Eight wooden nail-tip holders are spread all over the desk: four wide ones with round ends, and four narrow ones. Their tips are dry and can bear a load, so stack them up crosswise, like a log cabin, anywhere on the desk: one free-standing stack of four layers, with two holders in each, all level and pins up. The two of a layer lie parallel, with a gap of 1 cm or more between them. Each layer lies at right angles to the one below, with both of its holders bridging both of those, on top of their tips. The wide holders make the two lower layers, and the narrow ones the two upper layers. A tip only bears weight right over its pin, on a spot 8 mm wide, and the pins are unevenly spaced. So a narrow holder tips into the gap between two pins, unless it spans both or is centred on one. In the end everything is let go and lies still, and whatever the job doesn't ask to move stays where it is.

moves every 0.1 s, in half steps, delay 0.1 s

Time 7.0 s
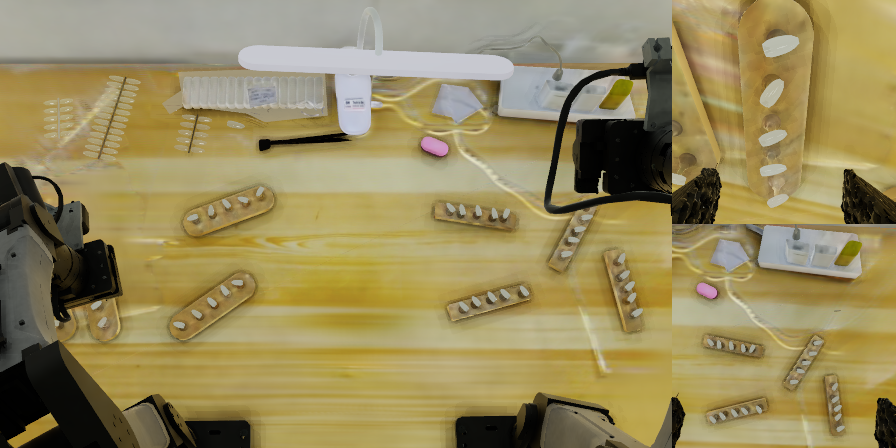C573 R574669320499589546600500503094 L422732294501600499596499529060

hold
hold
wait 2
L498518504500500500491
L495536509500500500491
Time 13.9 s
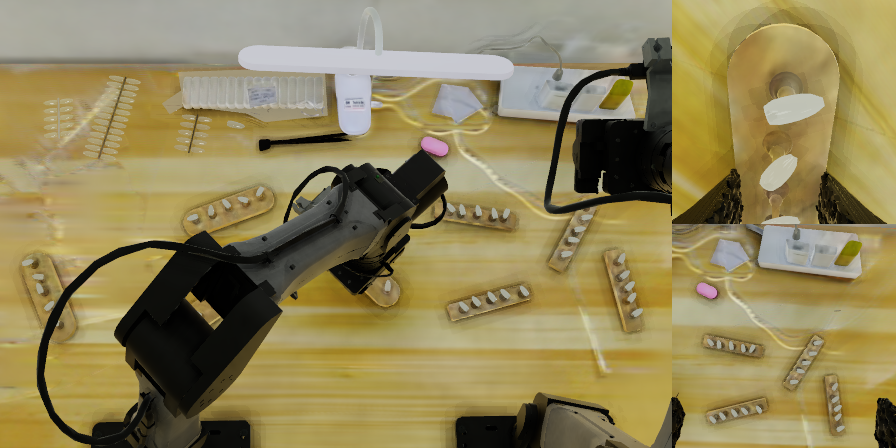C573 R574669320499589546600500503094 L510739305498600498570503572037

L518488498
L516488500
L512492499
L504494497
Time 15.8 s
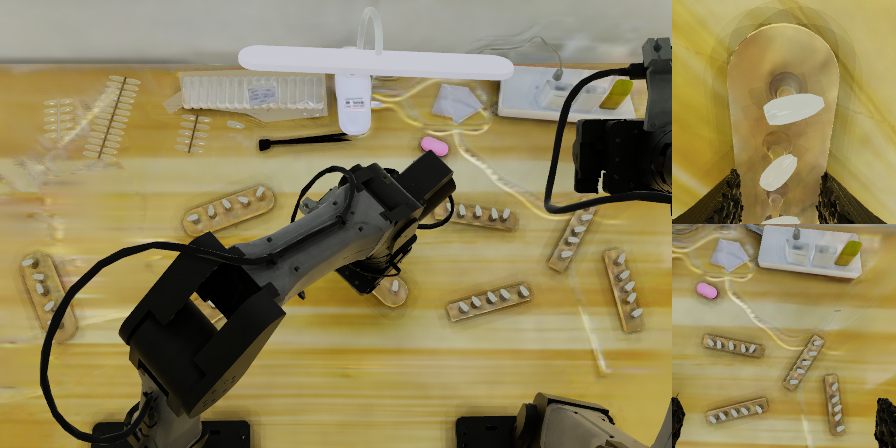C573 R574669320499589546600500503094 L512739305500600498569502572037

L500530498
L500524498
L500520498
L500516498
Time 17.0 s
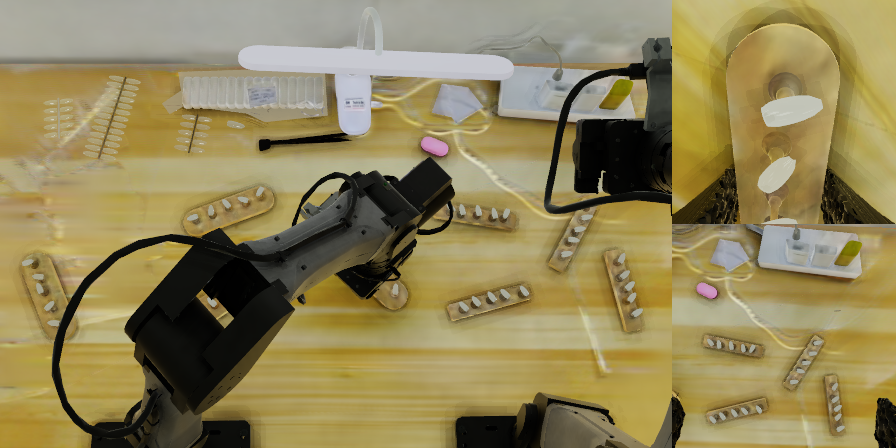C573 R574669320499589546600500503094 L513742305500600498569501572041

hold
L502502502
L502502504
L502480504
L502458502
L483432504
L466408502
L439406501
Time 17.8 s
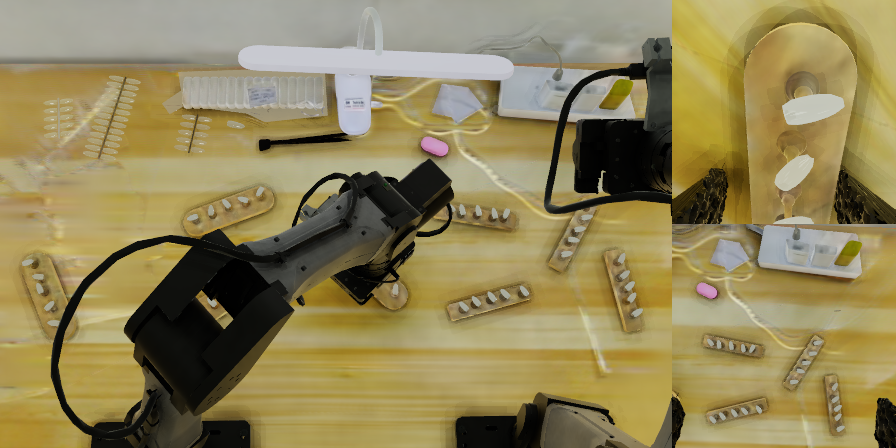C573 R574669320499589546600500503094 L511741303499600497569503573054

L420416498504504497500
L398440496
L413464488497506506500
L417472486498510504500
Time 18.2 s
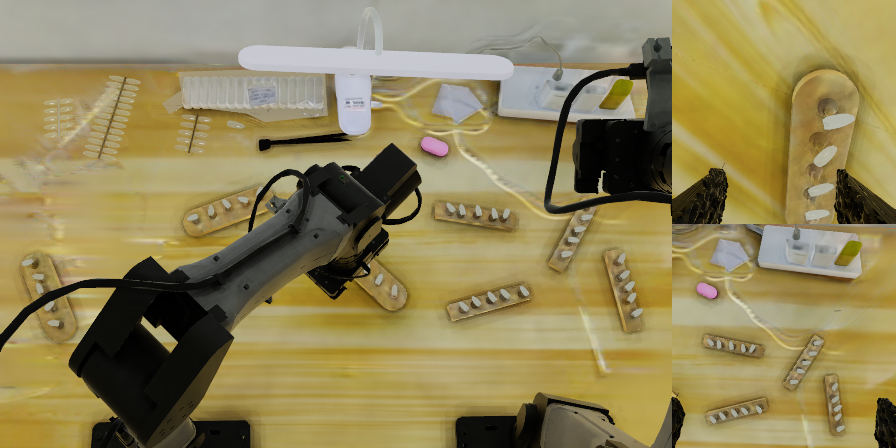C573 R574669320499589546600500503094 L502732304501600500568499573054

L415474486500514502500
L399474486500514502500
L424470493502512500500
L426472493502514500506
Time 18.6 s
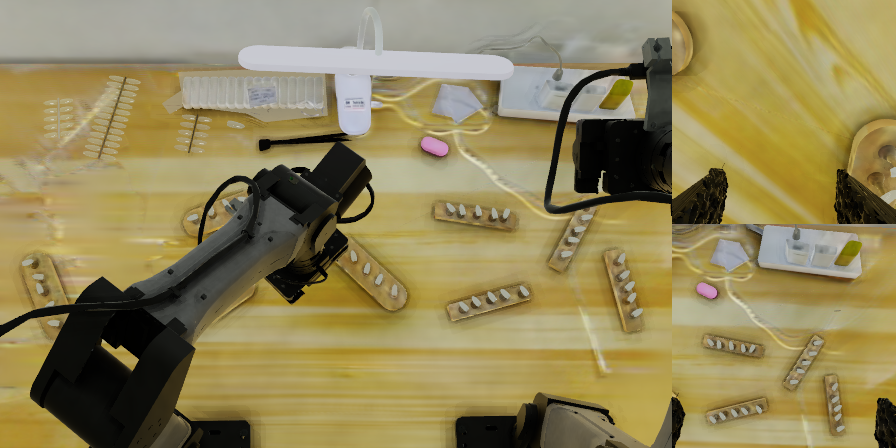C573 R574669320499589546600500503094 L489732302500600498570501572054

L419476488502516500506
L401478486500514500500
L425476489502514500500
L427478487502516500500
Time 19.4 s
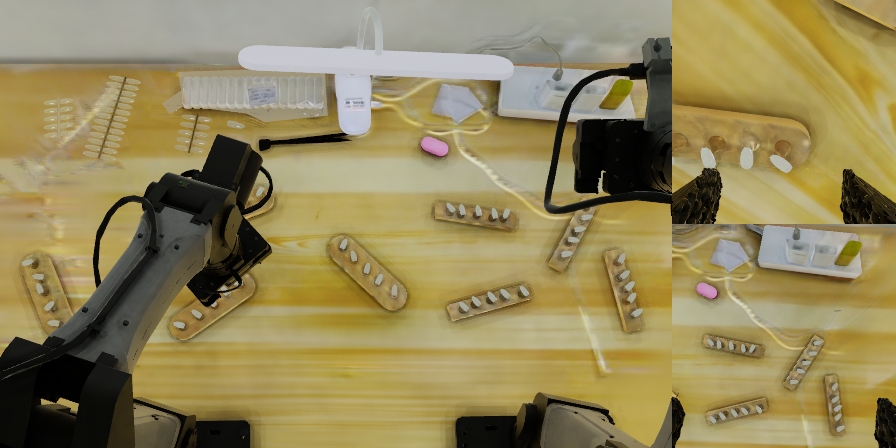C573 R574669320499589546600500503094 L465731301501600499574500568059

L424482481500520500506
L406482479500518502500
L430482480500516500500
L434482480500520500500
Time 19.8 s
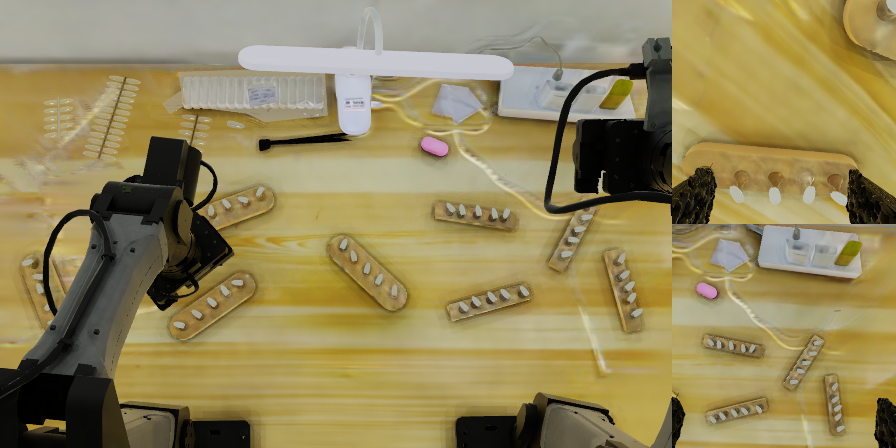C573 R574669320499589546600500503094 L454730300501600499576500565065

L428482479500520500500
L410482477500518500500
L434482480500518500500
L436482480502522500500
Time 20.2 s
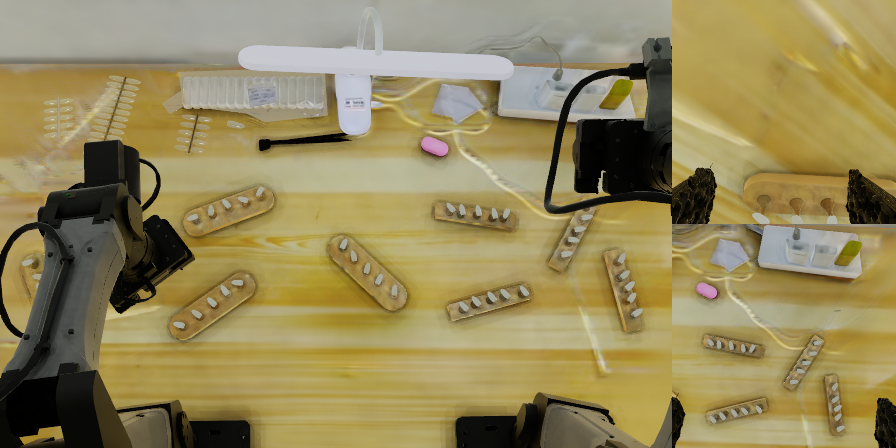C573 R574669320499589546600500503094 L441730299501600499578500563065

L430482482502522500500
L414482482502520502500
L437482486502518502500
L436482494502520502500
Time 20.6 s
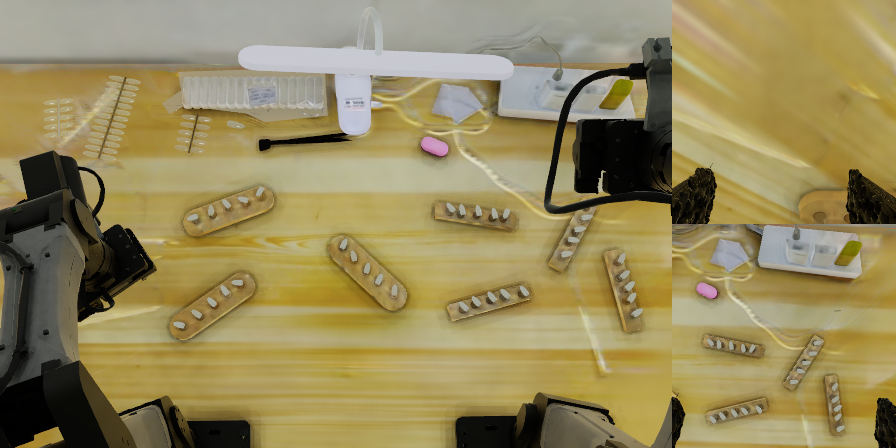C573 R574669320499589546600500503094 L431731295502600499581499559065

L424480499502522502500
L417478500504518502500
L421478501504520502500
L431480504505520505500
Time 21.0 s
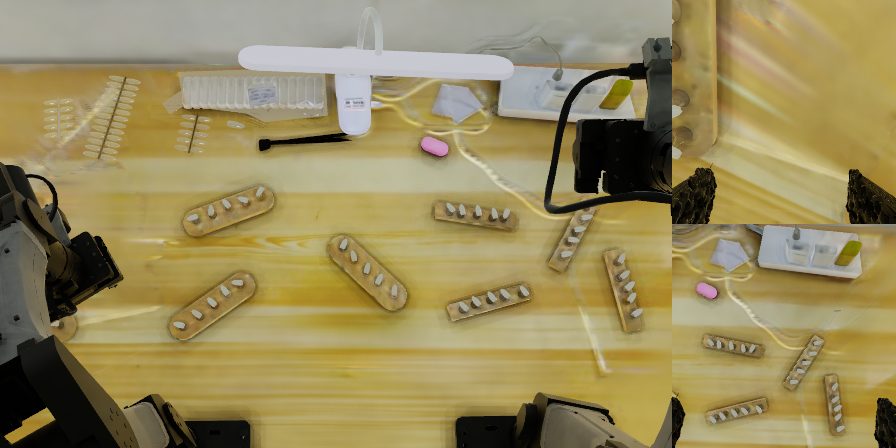C573 R574669320499589546600500503094 L421731294503600497584499555065

L435482504505518505500
L451482506505516505500
L453482508505514505500
L454482511507510507500
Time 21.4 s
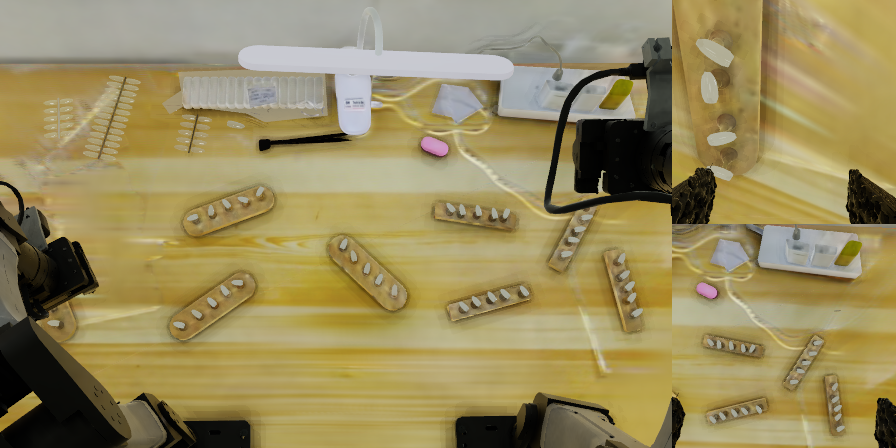C573 R574669320499589546600500503094 L414732292504600497587498550065

L452482510507508507500
L457482509507506507500
L463480510507506507500
L465484510507504507500
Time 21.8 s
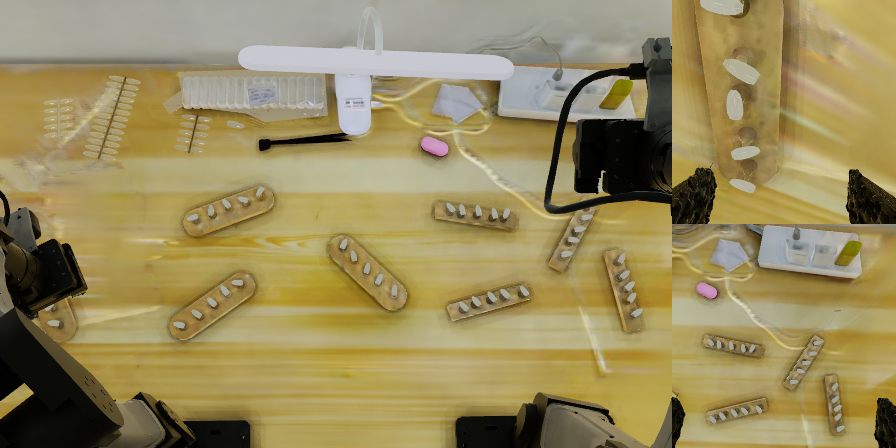C573 R574669320499589546600500503094 L411733292504600497588498547065

L465486510505504507500
L463490510505504507500
L465488510505502507500
L469482510507502507500
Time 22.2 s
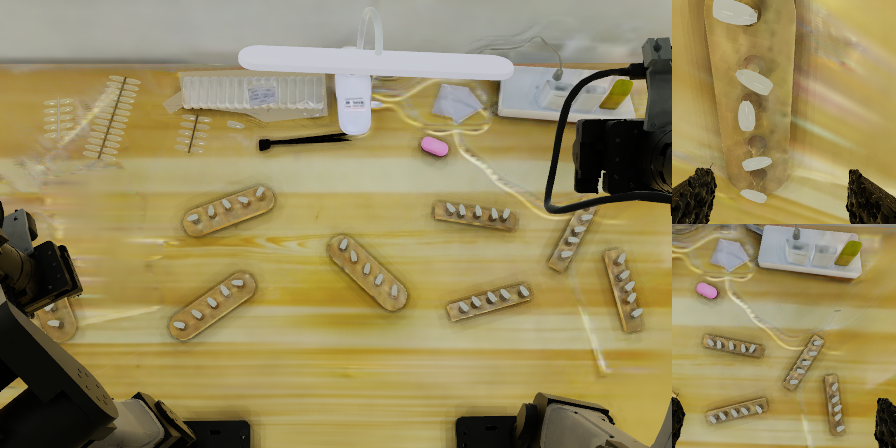C573 R574669320499589546600500503094 L409734292505600497589498546065

L471480511507502507500
L473478511505502507500
L475478511505502507500
L475478509505500507500
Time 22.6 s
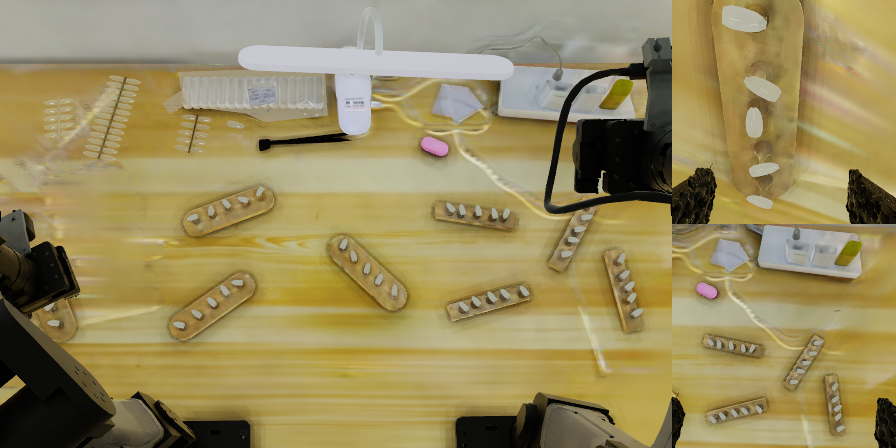C573 R574669320499589546600500503094 L408734292504600497589498546065

L481482506503500506500
L492490501
L498494500
L498494498
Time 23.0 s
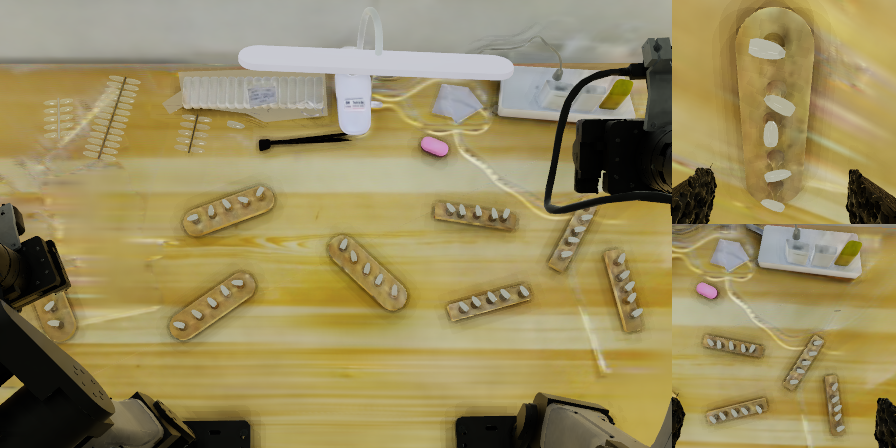C573 R574669320499589546600500503094 L405732294502600500589498546065

L498494498
L498494498
L500496496
L500496496
L502496496
L502496498
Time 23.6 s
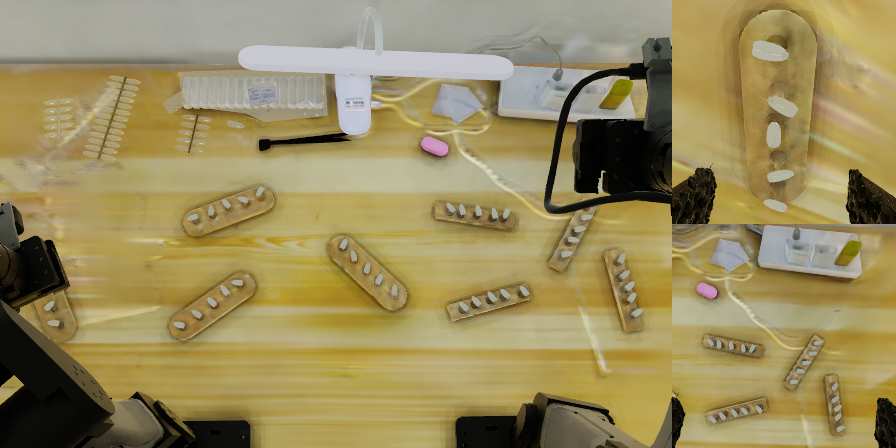C573 R574669320499589546600500503094 L405732294501600499589499546065

hold
hold
hold
hold
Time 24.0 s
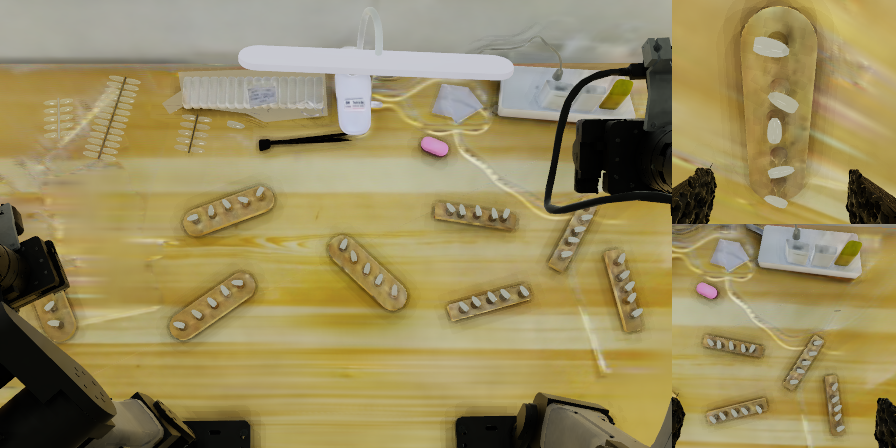C573 R574669320499589546600500503094 L405732293501600499589499546065

hold
L498518504
L495538507
L493554509
L495568509
L500572502
L502566500
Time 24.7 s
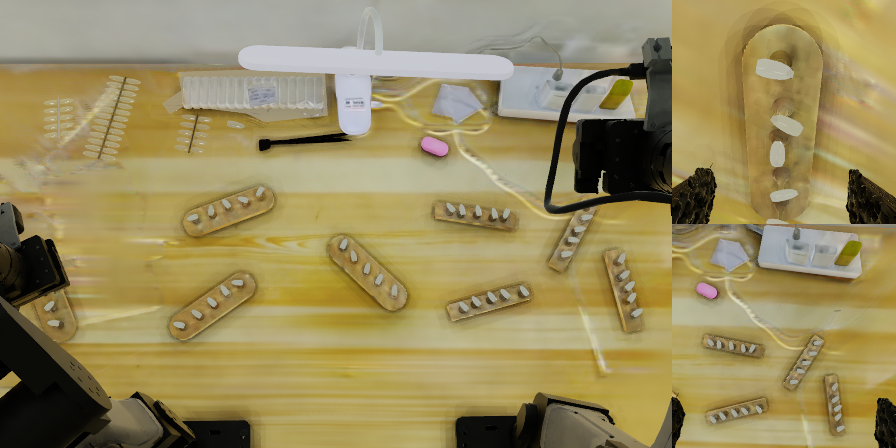C573 R574669320499589546600500503094 L404735295500600500589500546065

L502550500
L502540498
L504534497
L507532495
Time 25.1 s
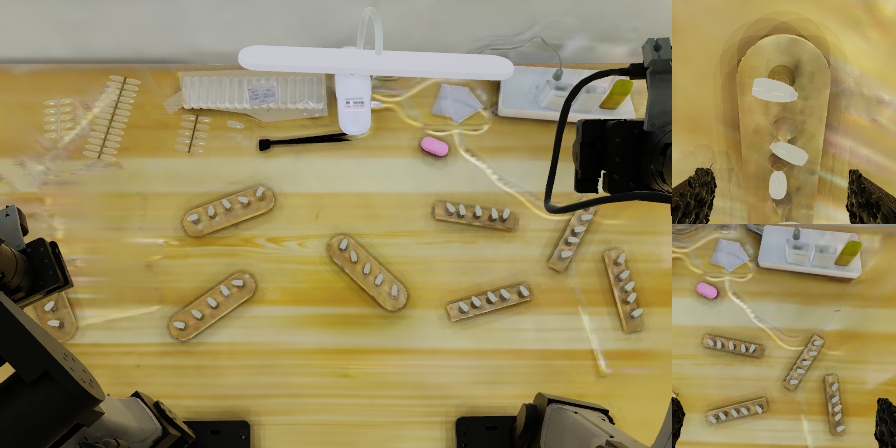C573 R574669320499589546600500503094 L404738295499600501589500546065

L509532493497500496500
L509532491497500496500
L507526493497500496500
L502514498
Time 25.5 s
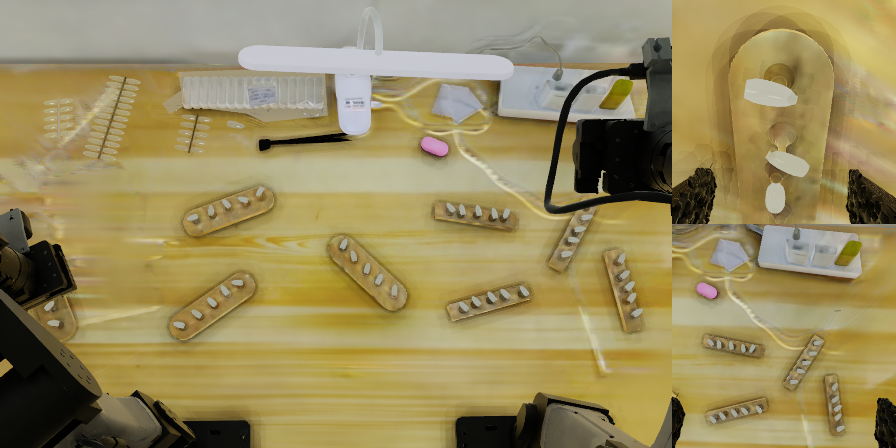C573 R574669320499589546600500503094 L404741295500600500589500546065

L500506502500500500465
L500502502500500500465
L502500500500500498482
L502500498500500498491
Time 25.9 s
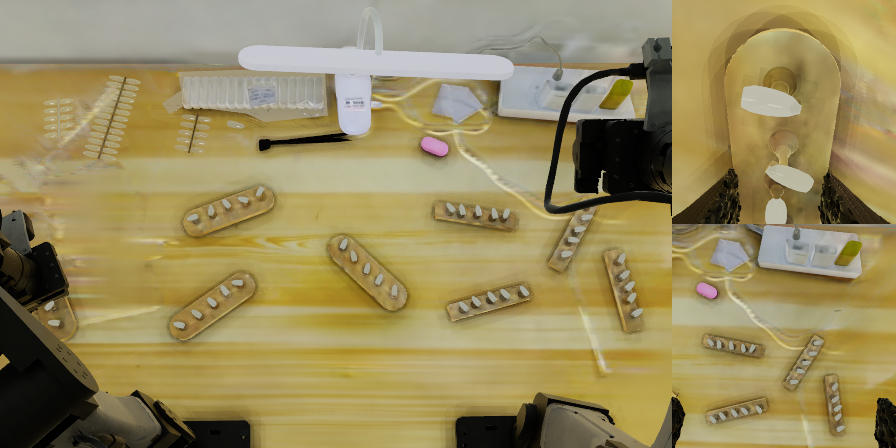C573 R574669320499589546600500503094 L404742295500600500589500546039

L502500498500500498492
L502500498500500498492
L506480499
L508458499
L540438499
L571418498500496500490
L590422503504494502490
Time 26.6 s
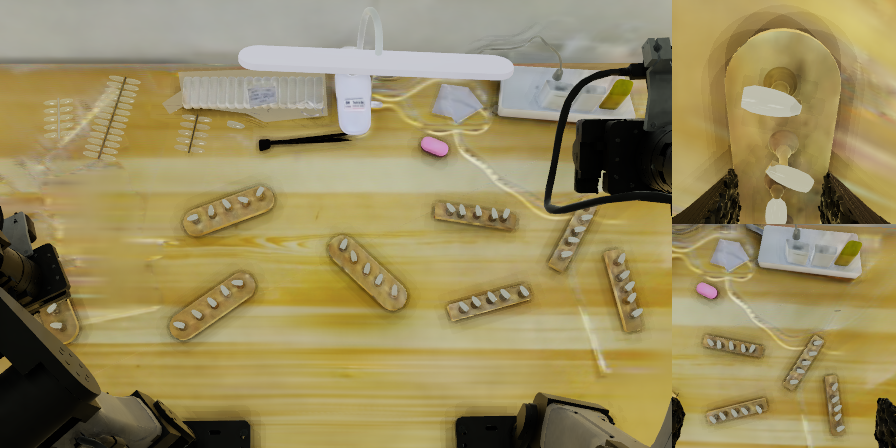C573 R574669320499589546600500503094 L407740294502600498589499546039

L599442498502488500490
L602470486497484496490
L575484481495484495490
L572486484496482498490
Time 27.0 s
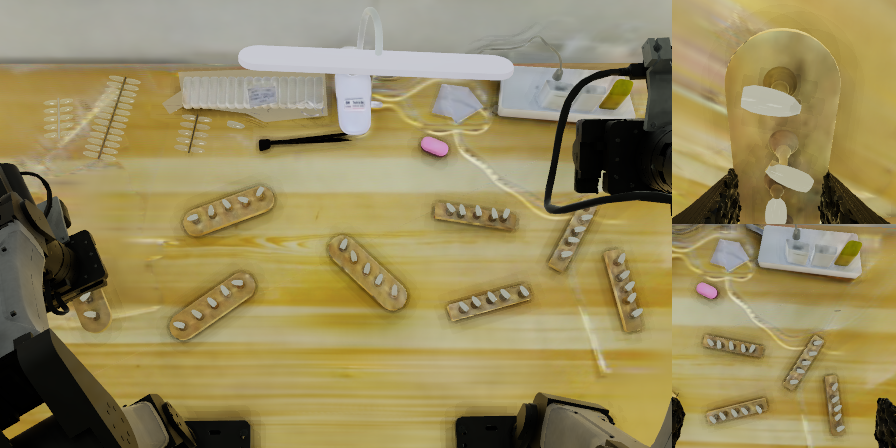C573 R574669320499589546600500503094 L421732296500600500589500545038

L576486487500482498490
L592486489502484498490
L568486488502484498490
L566486490500482498490
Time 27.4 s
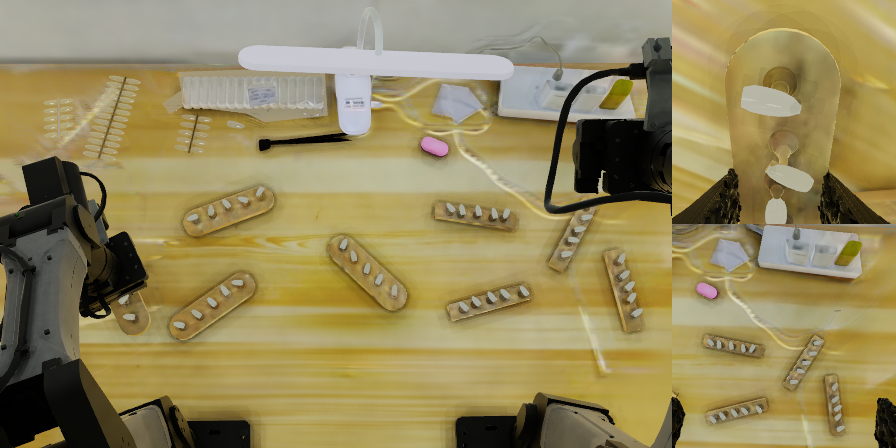C573 R574669320499589546600500503094 L433732295500600499588500548038

L574488491500480498490
L592490489500482498490
L568488488500484498490
L564488487500480498490
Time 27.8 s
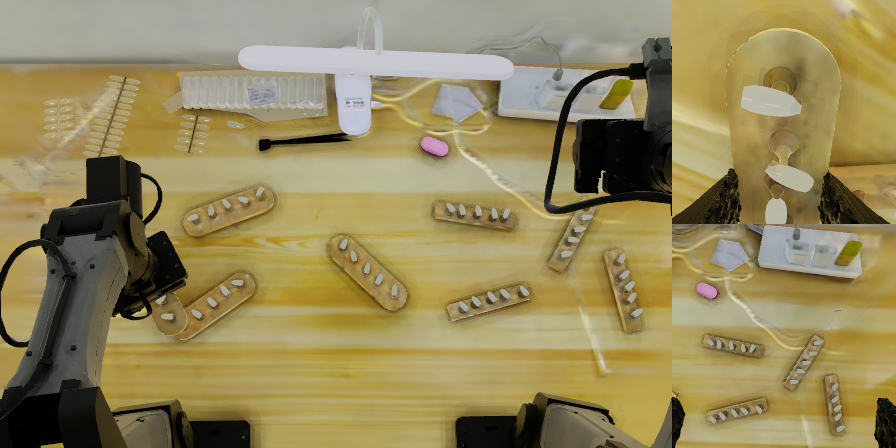C573 R574669320499589546600500503094 L445732295500600499586500551038

L570488488500478498490
L588488488500480498490
L564488487500482498490
L562490487500480498490
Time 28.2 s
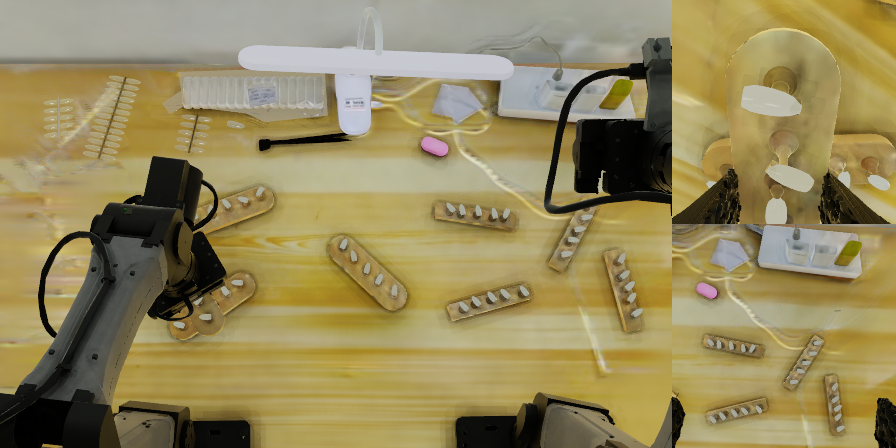C573 R574669320499589546600500503094 L456732295500600499584501554039

L570490490500478498490
L588490492500482498490
L565490498500482498490
L564486506502478498490
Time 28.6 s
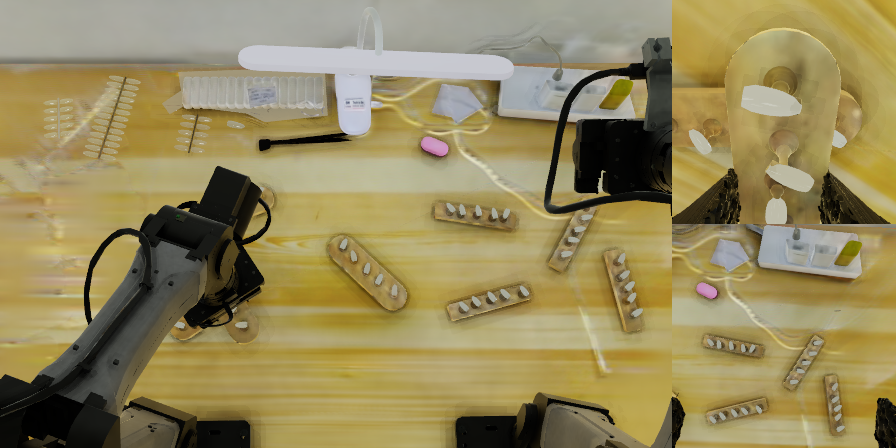C573 R574669320499589546600500503094 L467733292499600497582503557039

L577482513506478497490
L595482513506482497490
L599484514507480495490
L597486516507476495490
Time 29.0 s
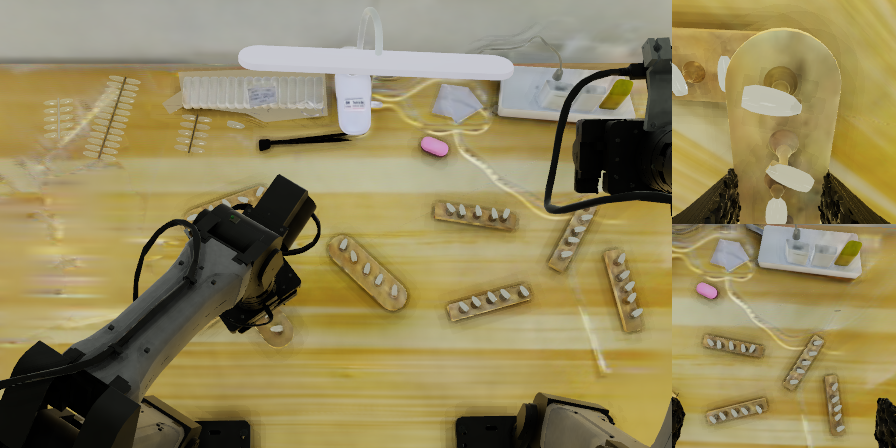C573 R574669320499589546600500503094 L478733291498600496579504561039

L581486514507478495490
L575490513507478495490
L567492512507480495490
L565492512505482495490
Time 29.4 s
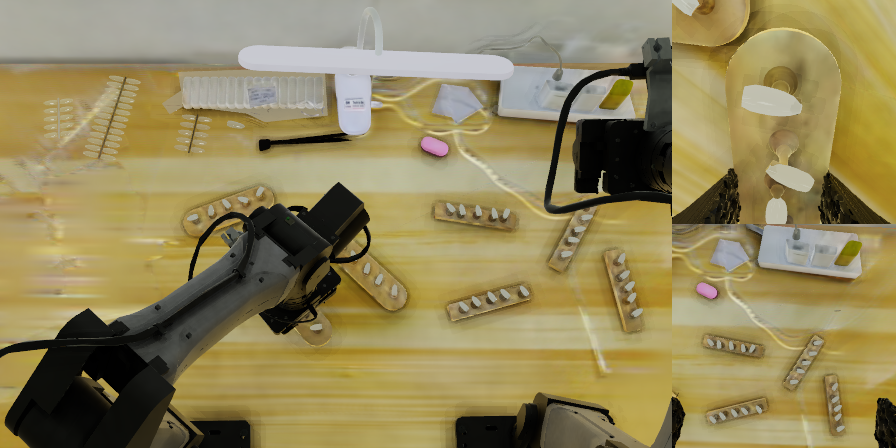C573 R574669320499589546600500503094 L489734291497600496575505566039

L549490512505486493490
L543490513505488493490
L539492511505490495490
L541496509505494495490
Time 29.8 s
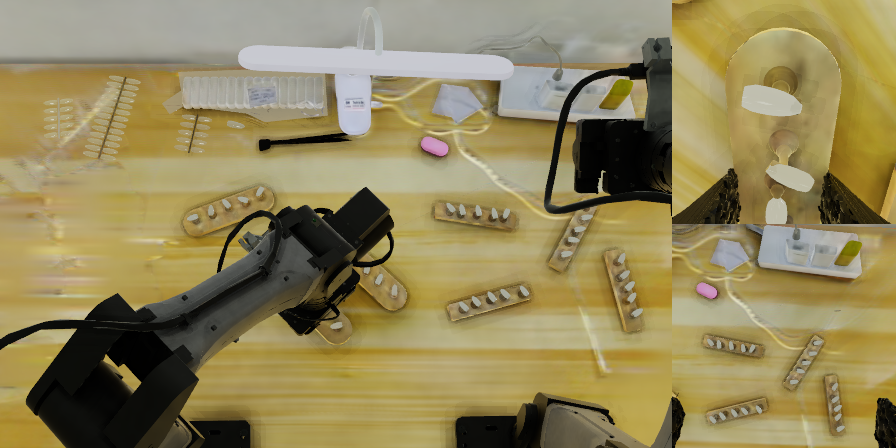C573 R574669320499589546600500503094 L494736292497600497571504570039

L539494509505494495490
L531490510505496495490
L529492512505496495490
L527496511505498495490
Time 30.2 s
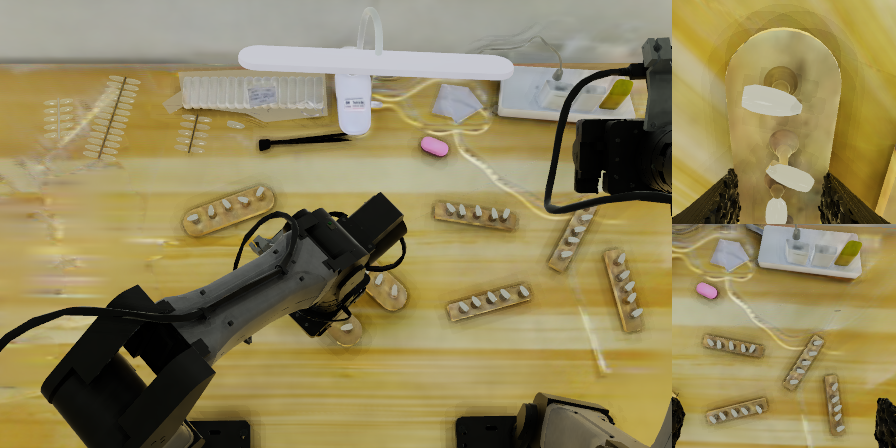C573 R574669320499589546600500503094 L497737291497600497570504572039

L527500509505498495490
L523498509505498495490
L519494508505498495490
L515492506
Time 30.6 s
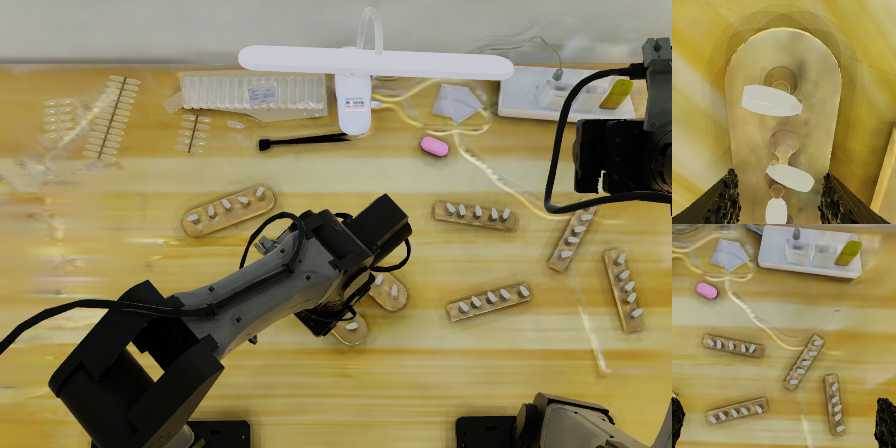C573 R574669320499589546600500503094 L499739292498600498569503572039

L514490504
L512490501
L512492501
L510492503
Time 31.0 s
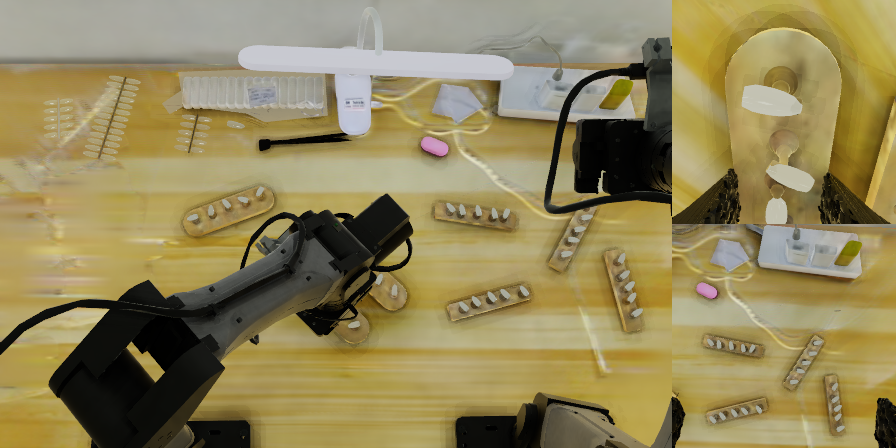C573 R574669320499589546600500503094 L500739292499600498569502572039

L509492505
L507492505
L506492503
L502496500
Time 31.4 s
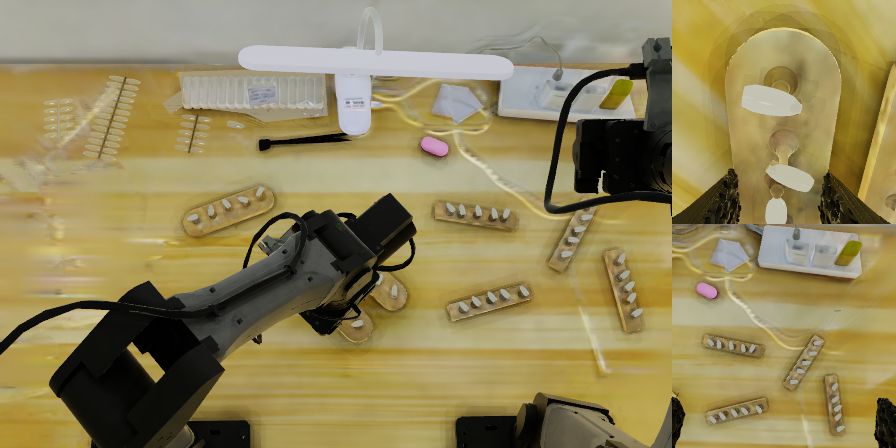C573 R574669320499589546600500503094 L501738293500600499569501573039

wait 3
L498506496
L499514494
L499520494
L499528494
L497530492
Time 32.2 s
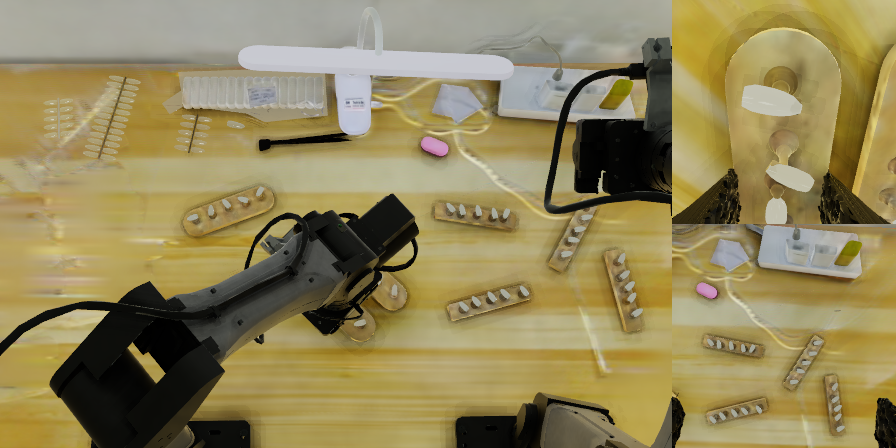C573 R574669320499589546600500503094 L502738293501600500569499572039

L491534489
L489530489
L489526491
L489522491
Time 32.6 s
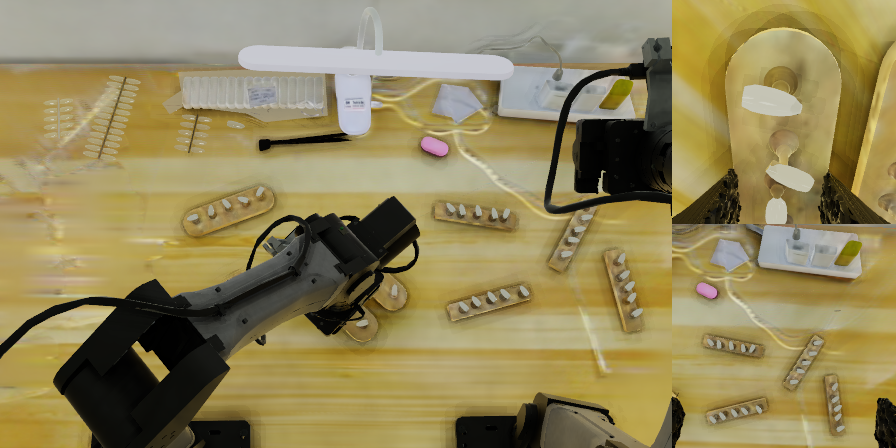C573 R574669320499589546600500503094 L502739293501600501569499572039

L487520488
L487520488496500503490
L487520488496500503490
L489516491
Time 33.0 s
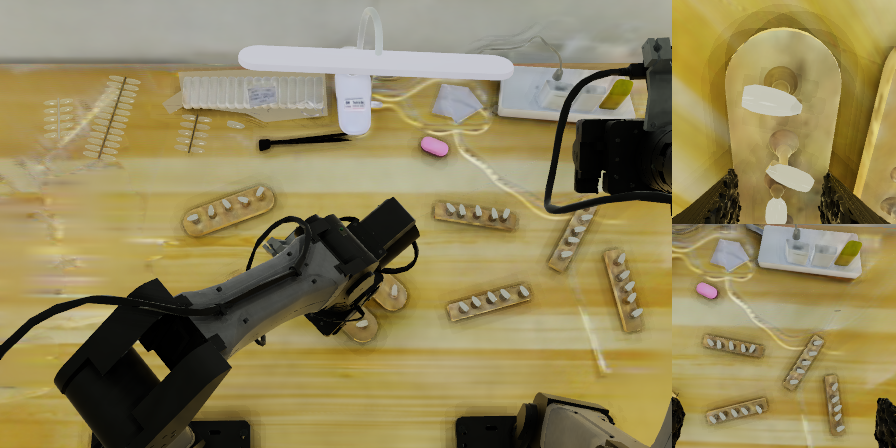C573 R574669320499589546600500503094 L502740293501600500569499572039

L495510495
L498504498498500500519
L500502500500500500519
L498502500498500500513
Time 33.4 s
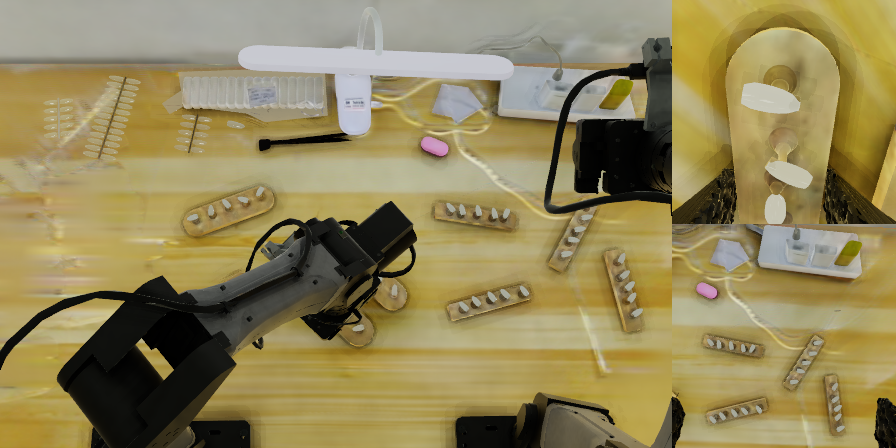C573 R574669320499589546600500503094 L501742292500600499569500572050

hold
hold
hold
L498492498
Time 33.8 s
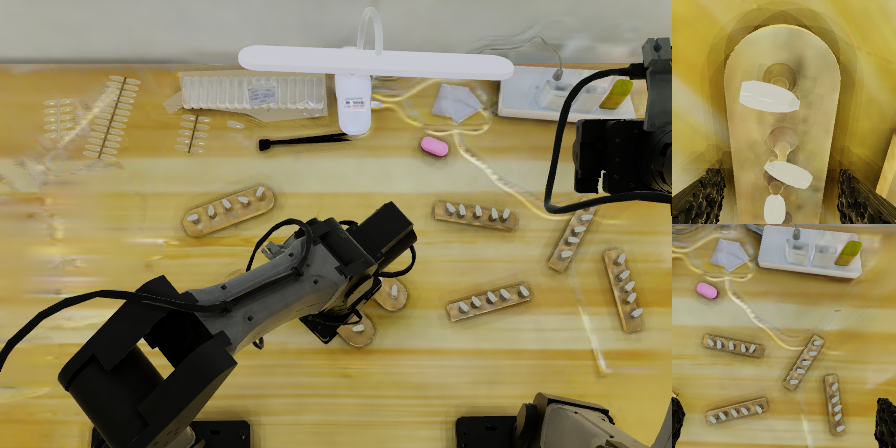C573 R574669320499589546600500503094 L501742292500600499569501572056

L498486498
L498474498
L498460500
L496446500
L500432504
L491430505504510497500
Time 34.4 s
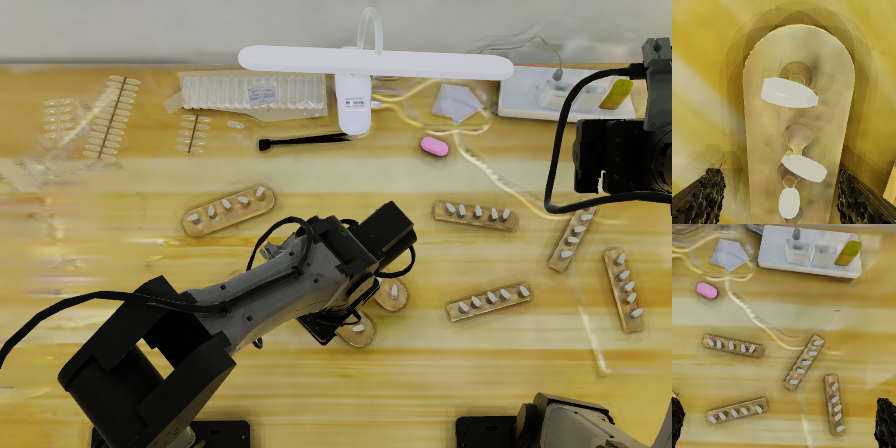C573 R574669320499589546600500503094 L500741291498600497569503572056

L479432506504522497500
L459440503502536498500
L445446506502546498500
L435454502502554498505
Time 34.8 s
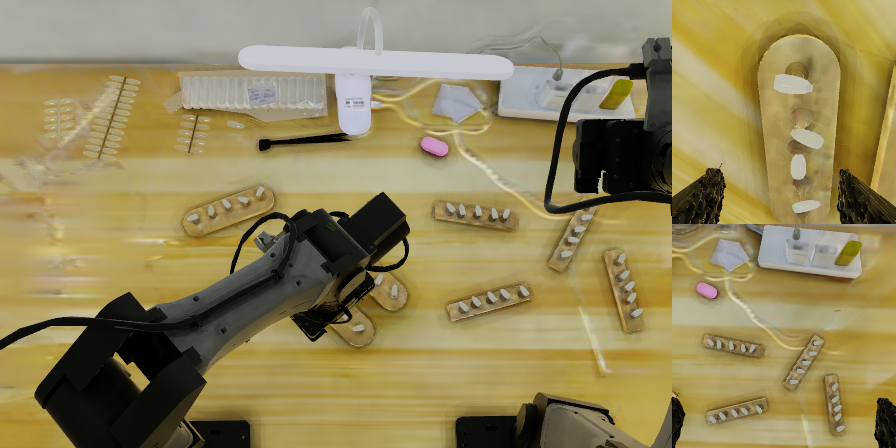C573 R574669320499589546600500503094 L498734292499600498576502565056

L428462495502560500505
L423474489500562502500
L425480489500564502500
L429482489500566502500
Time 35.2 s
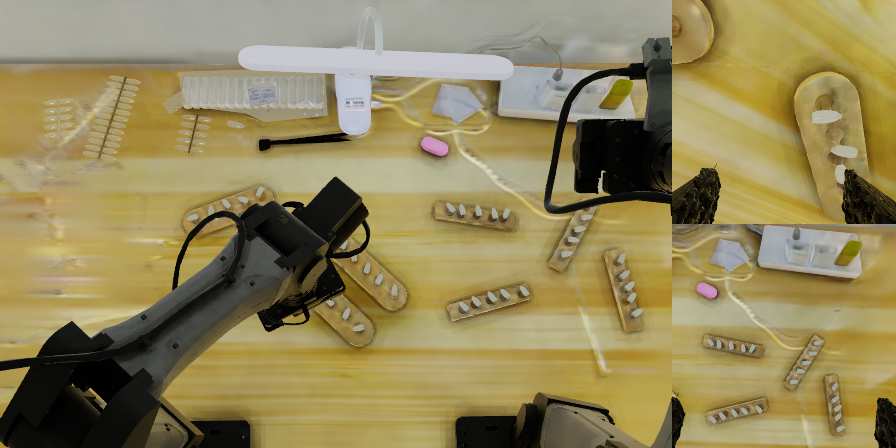C573 R574669320499589546600500503094 L488730292500600499589500545061

L434484492500566500500
L438484493500566500500
L440486493502566500500
L445486491502566500500
